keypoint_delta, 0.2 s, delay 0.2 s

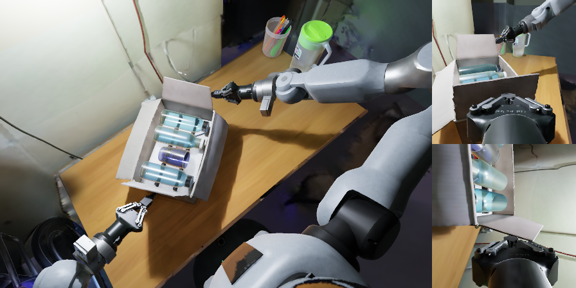R -25 697 493, -89 40 21, -39 -92 8, 0. L -189 696 128, 50 40 76, 84 -1 -55, 0. Camera 963, 0 92 39, 100 0 0

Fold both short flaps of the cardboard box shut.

R485501448503507503502508504 L516495553498523487491523492
